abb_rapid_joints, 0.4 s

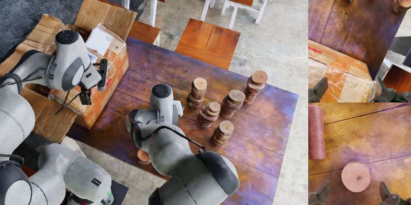R joints -86 -32 137 -122 35 141 38, 366 148 56, 0 0 -100, -20 -98 0, 88. L joints -5 -43 28 -156 22 115 73, 307 431 264, -1 0 -100, -92 -40 1, 88. Camera -108 -40 1269, 43 19 -88, 41 -91 0
T_ROB_R: MoveAbsJ [-86.5,-31.7,137.2,-122.1,35.3,140.9,38.0], vmax, fine, tool0;
T_ROB_R: g_MoveTo 87.7;
T_ROB_L: MoveAbsJ [-5.4,-42.5,28.4,-155.8,21.6,114.9,73.2], vmax, fine, tool0;
T_ROB_L: g_MoveTo 87.8;

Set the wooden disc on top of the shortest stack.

T_ROB_R: MoveAbsJ [-90.2,-35.2,141.6,-121.0,38.3,143.4,36.1], vmax, fine, tool0;
T_ROB_R: g_MoveTo 87.8;
T_ROB_L: g_MoveTo 87.4;
